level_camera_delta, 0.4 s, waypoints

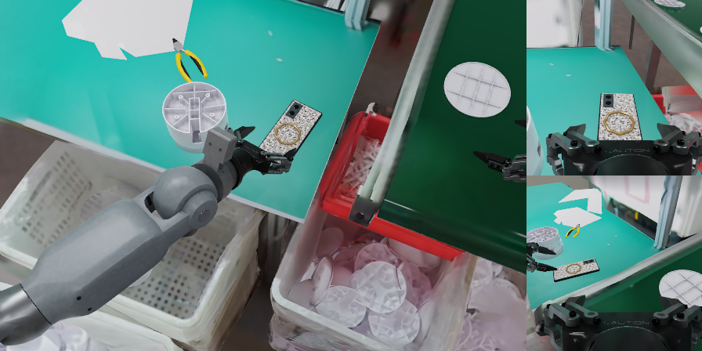R 375 638 410, -50 56 66, 80 2 59, 101. L 24 803 512, 49 52 70, 83 -6 -55, 99. Camera 865, 0 88 47, 100 0 0

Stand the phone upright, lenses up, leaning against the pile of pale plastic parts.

R500500500500500500500 L508534510500498508501
